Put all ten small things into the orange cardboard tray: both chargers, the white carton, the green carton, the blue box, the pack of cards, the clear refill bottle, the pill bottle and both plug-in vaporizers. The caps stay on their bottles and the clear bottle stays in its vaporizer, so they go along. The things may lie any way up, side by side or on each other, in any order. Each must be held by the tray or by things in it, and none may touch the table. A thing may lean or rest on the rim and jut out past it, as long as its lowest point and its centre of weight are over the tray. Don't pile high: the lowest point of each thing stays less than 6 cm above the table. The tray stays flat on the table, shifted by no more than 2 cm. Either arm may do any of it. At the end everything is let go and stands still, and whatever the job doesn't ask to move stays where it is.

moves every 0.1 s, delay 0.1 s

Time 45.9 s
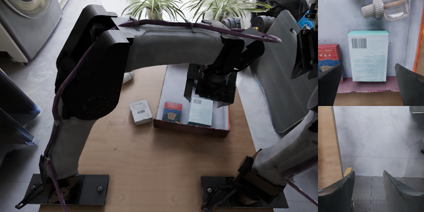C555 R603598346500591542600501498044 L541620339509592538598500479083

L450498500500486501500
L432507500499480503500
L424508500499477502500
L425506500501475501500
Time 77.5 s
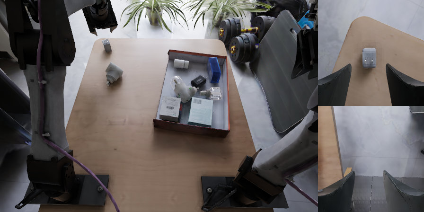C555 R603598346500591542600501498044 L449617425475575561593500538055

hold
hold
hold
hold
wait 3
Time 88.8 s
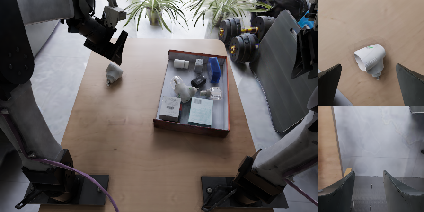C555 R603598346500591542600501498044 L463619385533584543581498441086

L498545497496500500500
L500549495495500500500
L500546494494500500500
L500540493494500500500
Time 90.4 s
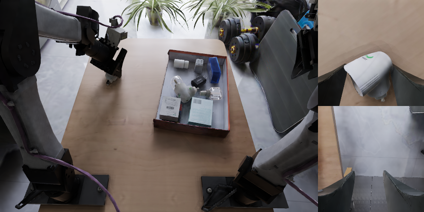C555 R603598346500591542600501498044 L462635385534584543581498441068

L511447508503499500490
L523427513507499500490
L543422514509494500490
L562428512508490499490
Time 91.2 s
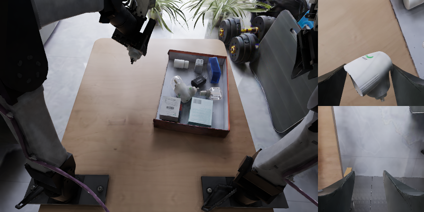C555 R603598346500591542600501498044 L495608385531582547585498447068

L575510505497475501490
L574506507499474501490
L563505509501476500490
L553508510503478500490
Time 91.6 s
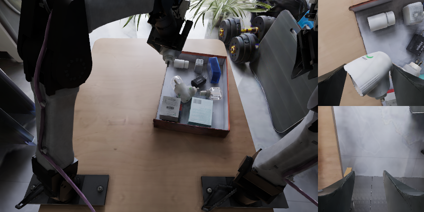C555 R603598346500591542600501498044 L521610383522585547592498461068

L530531506501483502490
L513553503500486503490
L502564502499490504490
L495571498497493506490
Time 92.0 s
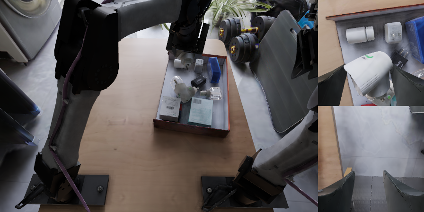C555 R603598346500591542600501498044 L529619385518584552596497472068

L496564496497495506490
L496555495498496505490
L497540497499497505490
L498531497499497505490
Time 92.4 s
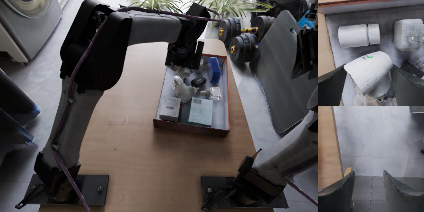C555 R603598346500591542600501498044 L528633384516585550596498474068

L499524498499497504490
L499521498499498504490
L499520497499498504490
L499520497499498504490
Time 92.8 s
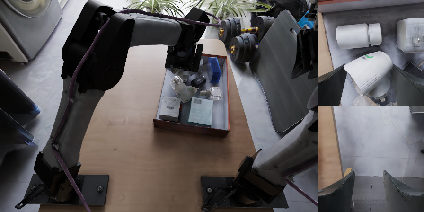C555 R603598346500591542600501498044 L528634384516585551597498474068

L499520497499498504490
L499519497499498504490
L499519497499498504490
L499519497499498504490
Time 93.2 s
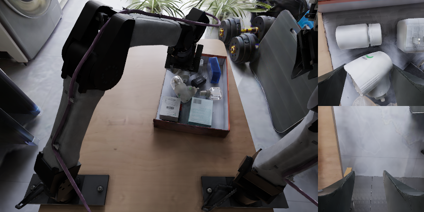C555 R603598346500591542600501498044 L528635384516585551597498474068

L498518497499498504490
L498518497499498504490
L498518497499498504490
L498518496499498504490
L498519496499498505490
L498519496498498505490
L498518496498498505490
L498518496499498504490
L498518497499498504490
L498518496498498505490
L498519496498498505490
L498518496499498505490
L498518496499498505490
L498518496498498505490
L498518496498498505490
L498518496499498505490
L498518496499498505490
L503503500500498503515
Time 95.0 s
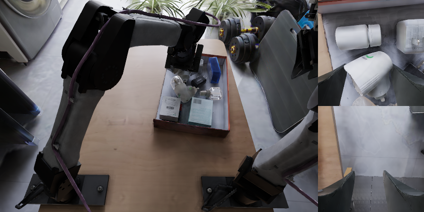C555 R603598346500591542600501498044 L529635385516584551597498474068

L508489503502498501515
L508487504503498501513
L510486506504498500500
L507479503503498500500
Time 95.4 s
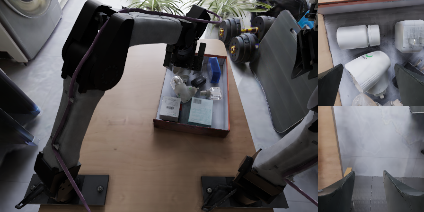C555 R603598346500591542600501498044 L529633385516585551597498474082

L506468503504497500500
L506448504505497499500
L505430504506497498500
L489427497505497498500
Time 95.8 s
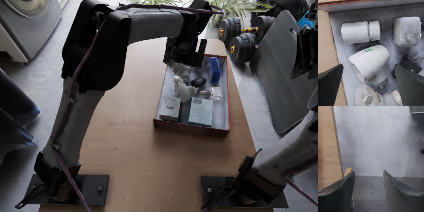C555 R603598346500591542600501498044 L528624383513587548597500474082

L473431490505496499500
L454444476505496499500
L440461465504497500500
L432482458502498501500
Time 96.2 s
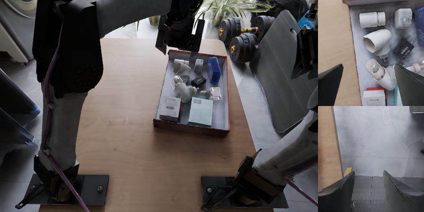C555 R603598346500591542600501498044 L516605375514585551597498476082

L434494456
L436502455
L437503455
L448501464
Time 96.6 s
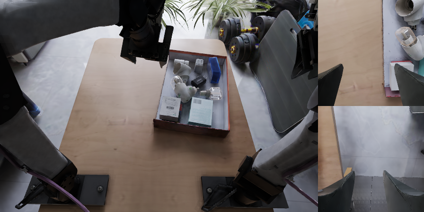C555 R603598346500591542600501498044 L492604359513585551598498478082

L459500472500502502500
L477503483500502502500
L487507490499502502500
L494508495498502502500
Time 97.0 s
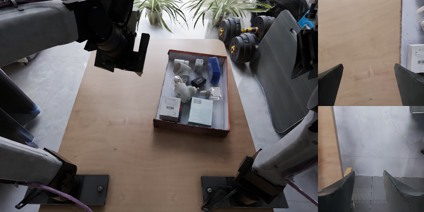C555 R603598346500591542600501498044 L482603352514584553597498477082

L496505499
L498502500
L499502500
L498502500
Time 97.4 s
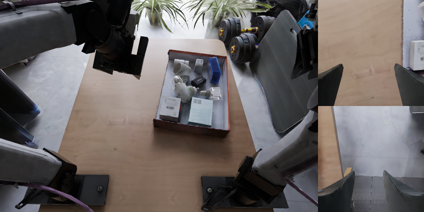C555 R603598346500591542600501498044 L482603352514584552597498476082

L498502500
L498502500
L498502500
L498502500
L498502500
L499502500
L499502500
L499502500
L499502500
L499502500
L499502500
L499502500
L499502500
L499502500
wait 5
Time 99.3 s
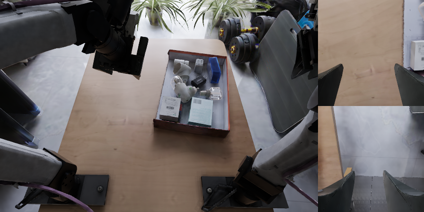C555 R603598346500591542600501498044 L481604352514584552597499476082

hold
hold
hold
hold
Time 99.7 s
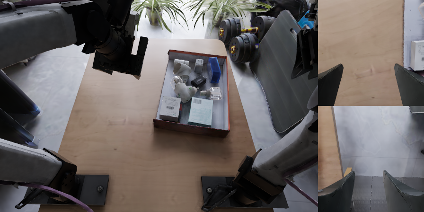C555 R603598346500591542600501498044 L481604352514584552597499476082

hold
hold
hold
hold
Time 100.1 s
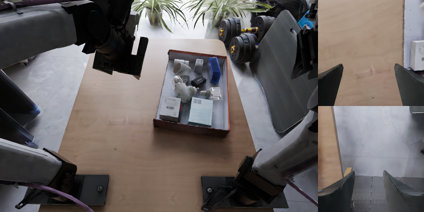C555 R603598346500591542600501498044 L481604352514585552597499476082

done
